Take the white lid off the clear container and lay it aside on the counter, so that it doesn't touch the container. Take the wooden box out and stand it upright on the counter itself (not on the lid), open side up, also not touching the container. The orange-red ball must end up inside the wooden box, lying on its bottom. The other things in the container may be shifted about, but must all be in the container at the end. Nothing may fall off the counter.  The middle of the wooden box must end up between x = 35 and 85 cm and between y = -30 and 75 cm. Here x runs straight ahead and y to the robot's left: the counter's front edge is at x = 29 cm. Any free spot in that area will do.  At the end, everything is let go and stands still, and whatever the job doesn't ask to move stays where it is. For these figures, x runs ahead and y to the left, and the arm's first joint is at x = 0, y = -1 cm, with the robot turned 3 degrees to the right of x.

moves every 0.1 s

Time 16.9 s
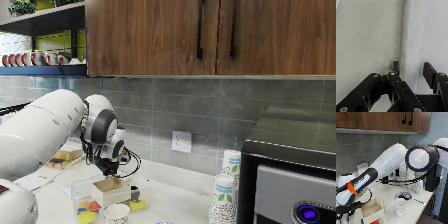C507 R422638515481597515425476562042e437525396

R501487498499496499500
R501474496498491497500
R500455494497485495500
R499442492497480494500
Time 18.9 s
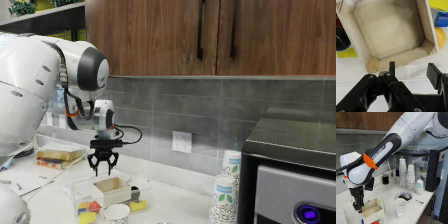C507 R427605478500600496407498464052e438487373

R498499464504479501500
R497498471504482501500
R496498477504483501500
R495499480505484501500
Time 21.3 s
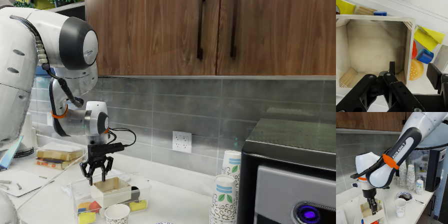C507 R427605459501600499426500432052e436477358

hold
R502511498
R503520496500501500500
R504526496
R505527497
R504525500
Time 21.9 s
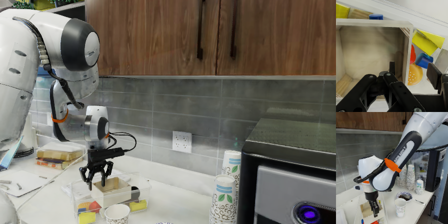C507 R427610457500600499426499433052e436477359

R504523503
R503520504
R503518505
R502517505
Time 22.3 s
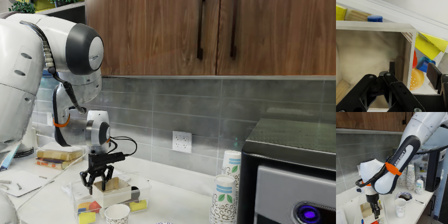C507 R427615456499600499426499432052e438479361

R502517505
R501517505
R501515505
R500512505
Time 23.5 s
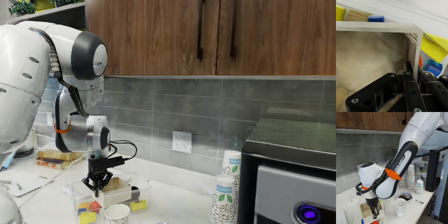C507 R428619458501600500425501434007e439482365

R500499500500500500493
R500499500500500500493
R500499500500500500493
hold
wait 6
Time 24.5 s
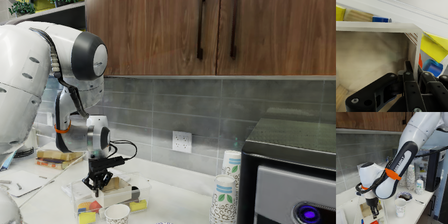C507 R428619458501600500425501434007e439482365

hold
hold
hold
R500484499
R500468499
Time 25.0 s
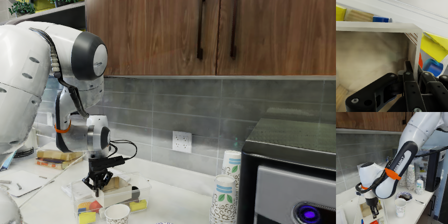C507 R428619458501600500425501434007e439481364

R502446498
R505428496
R519435495
R532449493
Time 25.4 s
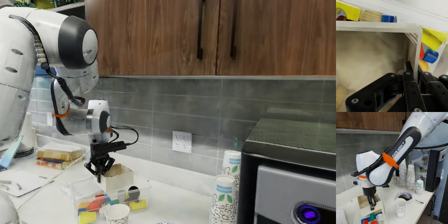C507 R431602461502600501424502435007e436476358

R540467491
R545485492498500502493
R546494494498500503493
R546499496498500503493
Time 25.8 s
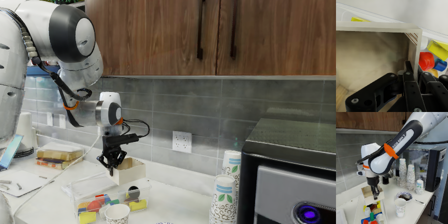C507 R445596460504600501424504435007e437475354

R532500497498499503493
R531501499498499503493
R533501500498499503493
R539501501499499503493
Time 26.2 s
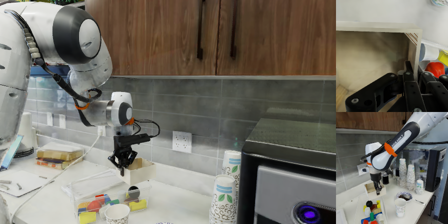C507 R456595460504600500423503436007e440475354

R532501500499499503493
R535502500499499503493
R536502501499499503493
R541501502499499503493
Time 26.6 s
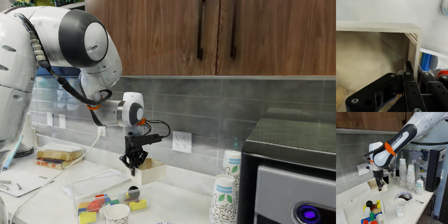C507 R466596461503600501423503436007e443477355

R533501501499499503493
R535502501498498503493
R537502502498498503493
R542502503499498502493
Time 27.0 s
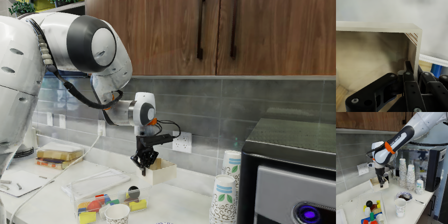C507 R479595462503600500423502437007e448479357

R534502502
R536504501
R538506501498499502493
R543507502
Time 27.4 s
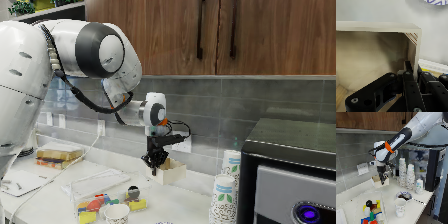C507 R489596462502600500422502437007e451481358

R535507502
R533516502
R531525502
R533532502
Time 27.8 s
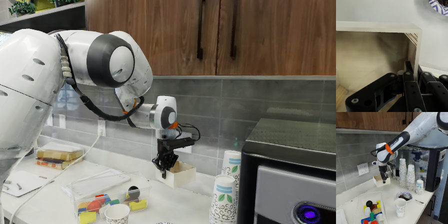C507 R501600463502600499422501438007e457486361

R525526502
R518532503
R512538503
R509544503
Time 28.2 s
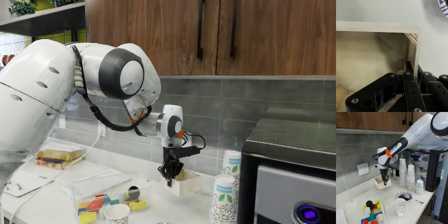C507 R506608463501600498422500438007e461491364

R507536503
R506538503
R504536503
R503534503
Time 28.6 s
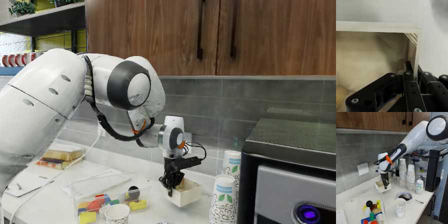C507 R507621463500600498422499437007e465497368

R502532503
R502526503
R502521503
R502517503
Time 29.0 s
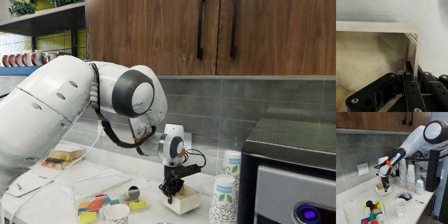C507 R507628463500600498423499436007e467501370

R503514502
R502513502
R502512502
R502512502
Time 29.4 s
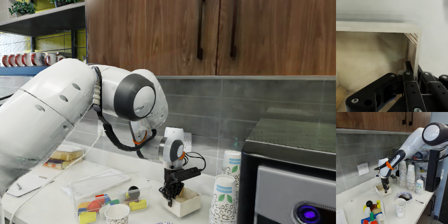C507 R507632463500600498423499436007e468503371

R502512502
R502510501
R501508501
R501507500
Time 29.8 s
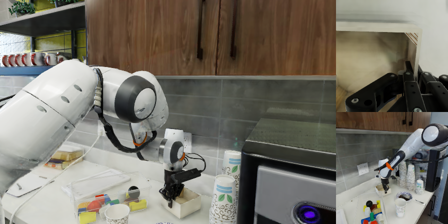C507 R507633463500600499423499436007e468504371

R501507500
R501506500
R501506499501501499528
R500506499501501499528
R500504499500501500527
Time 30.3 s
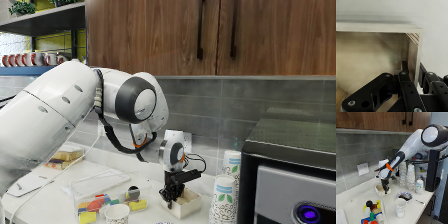C507 R508634464501600499423500436022e468504372

R499502498500500500517
R499499499500500500508
R500498499
R499498499
R499498499
R499498499
R499498499
R499498499
R499498499
R499498499
R500498499
R500498498
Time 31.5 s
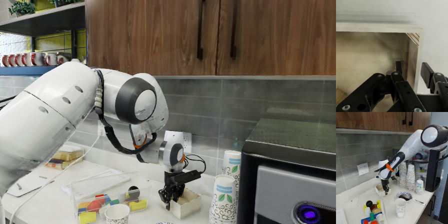C507 R508635464501600499423500437035e468505372

R499499498
R499499498
R499500498
hold
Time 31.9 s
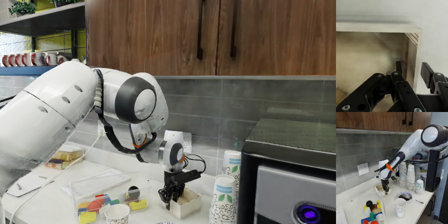C507 R507634464501600499423500437035e468504372

hold
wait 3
R501483500
R501467500
R499445499
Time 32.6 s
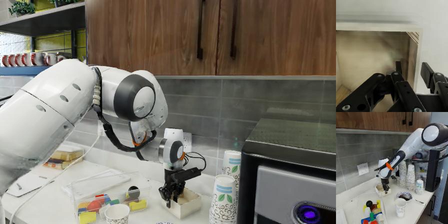C507 R508632464502600500423501437035e468503371

R496429497
R482423496499501502507
R469424494499501503507
R456446492499503503511
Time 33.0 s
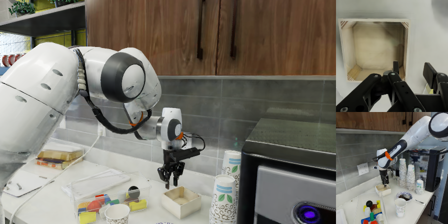C507 R506608465504600500422503437043e461492365

R449466491500505504506
R446483491499506504500
R458494492499505503500
R458498495499505503505
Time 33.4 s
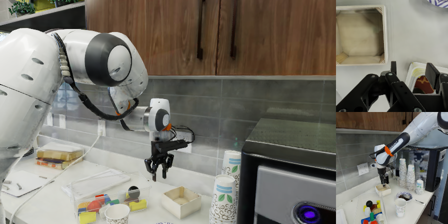C507 R494601463503600499420502441048e455485361

R456499497500506503505
R451500499501506502500
R460499501502505502500
R458498501502505502505
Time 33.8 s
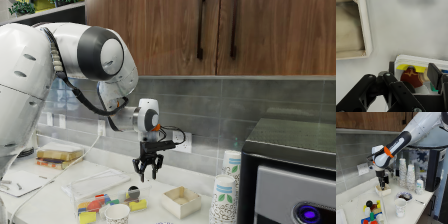C507 R481602462503600498416501445053e450482360

R457497501502505502505
R452497501502506502500
R460497502502504502500
R458497502502505502505
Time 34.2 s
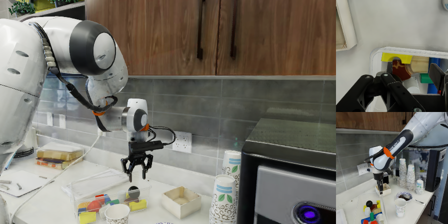C507 R468602461503600498414501450059e445480359

R456497502502505502505
R451498502502506502500
R459498503502504502500
R458497503502505502506
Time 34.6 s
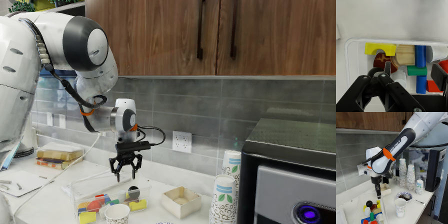C507 R456602460503600498411501454064e441478358

R457497503502505502506
R452497503502506502500
R459497503501504502500
R458499503501505502506
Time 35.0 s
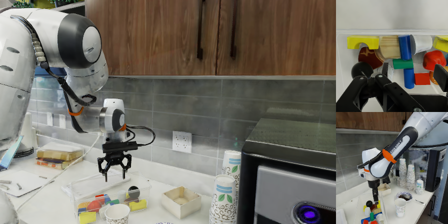C507 R446603460503600498409502458070e438477358

R456501503501506502506
R452503503502506502500
R460502504502505502500
R466512504502503502500
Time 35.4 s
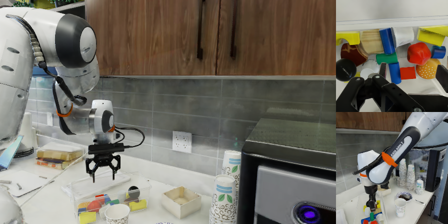C507 R432604459502600498407502464076e435477358

R474519504501503502500
R479525505
R481527507
R485524509
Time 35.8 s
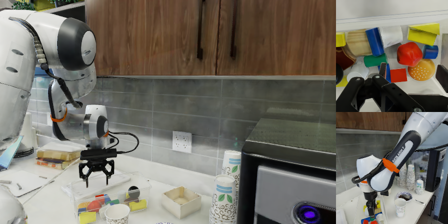C507 R427610458502600498406501466076e434478360

R490521510
R494518511
R496516511
R497515511
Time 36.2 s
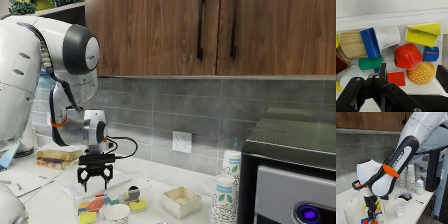C507 R425614458501600498406500466076e435479363

R496514511
R496513510
R496513510
R496511510
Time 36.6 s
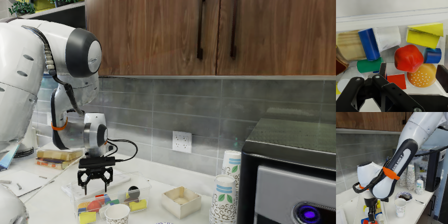C507 R425618458501600498406500466076e436481364

R496508510
R496506511
R496504511
R496503511
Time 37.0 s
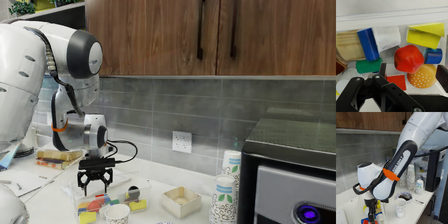C507 R425619458501600498406500466076e436481365

R497503510
R498503508
R499502506
R500501504
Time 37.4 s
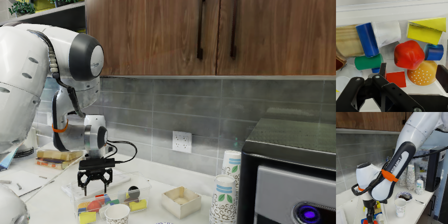C507 R424620460501600499406500466076e436482367

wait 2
R500499498
R500499498
R500499498
R500499498
R501499498
R501499498
R501499498
R501499498
R501499498
R501499498
R501499498
R501499498
R500499498
R500499498
R500499498
R500512498
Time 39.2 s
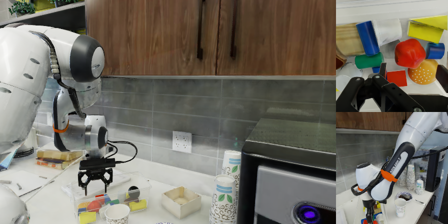C507 R424620461501600499406500466075e437483367

R500524498
R500525499
R497530502
R496530506
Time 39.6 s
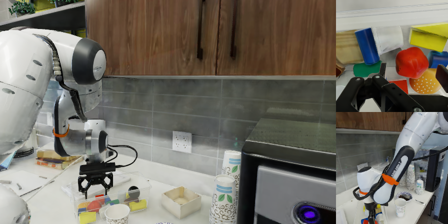C507 R425625458502600497406501465075e437484369

R496528507
R497521508
R498514509502501501500
R499508511503501501495
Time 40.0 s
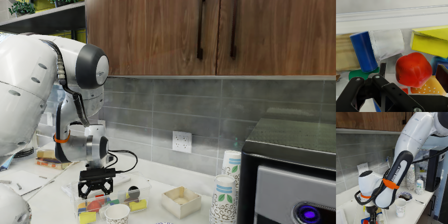C507 R426630458502600497406501466075e438487372

R500506512503501501495
R499505511503501501490
R498505510502501501494
R497505510502500501495
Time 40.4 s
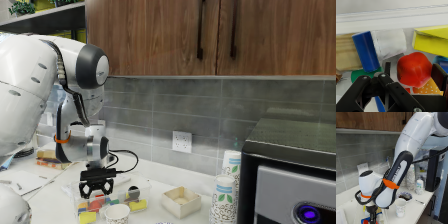C507 R426630458502600497406501466063e438487372

R497505510
R497505510
R497506509
R498506506
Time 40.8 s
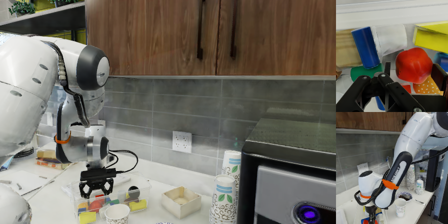C507 R426630460502600499406501466064e438487373

R499504504
R500502502
hold
hold
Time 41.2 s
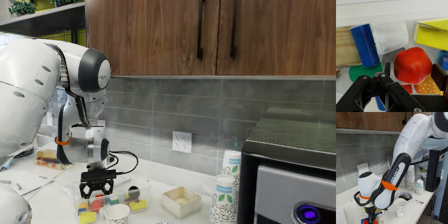C507 R426632461501600499406501466064e438489374

R500498499
R500502499
R500505498
R500508498
R500510499
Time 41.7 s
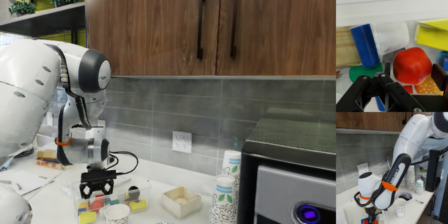C507 R426633461501600499406501466064e438489374

R499511499
R499511499
R499508500
R500505500
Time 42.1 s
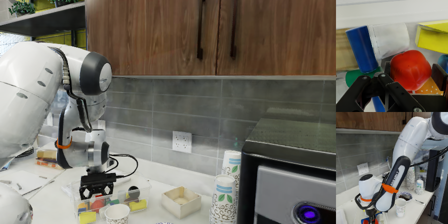C507 R426635460501600499406501466064e439490375

R500502501
hold
R500500501500500500460
R500501500500500500460
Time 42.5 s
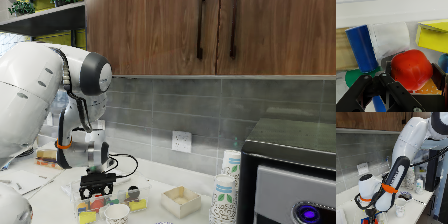C507 R426635461501600499406501466056e439491376

R500501500500500500460
R500502498500500500460
R500502497499500501460
R500502497499500501460
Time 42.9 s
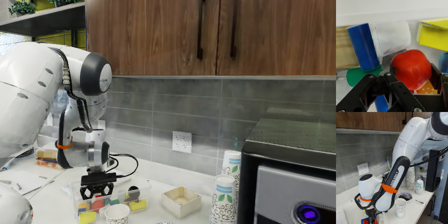C507 R426635461501600500406501466051e439491376

R500502497
R500502497
R500502497
R500502497
R500502497
R500502497
R500502498
R500502498
R500501498
R500501498
R499501498
R499501498
R500485498
R500468498
R500443498
R500421498
R501430498
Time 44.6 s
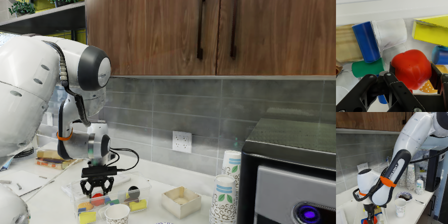C507 R425625462499600499406499467051e438486371

R507425497
R512425495
R525437496500500499490
R535448499
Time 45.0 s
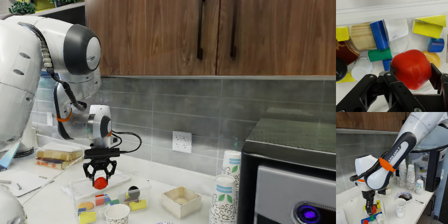C507 R429609462500600499406500467051e436479362

R541460501500501499490
R531473501
R532482503
R535486505500500501490
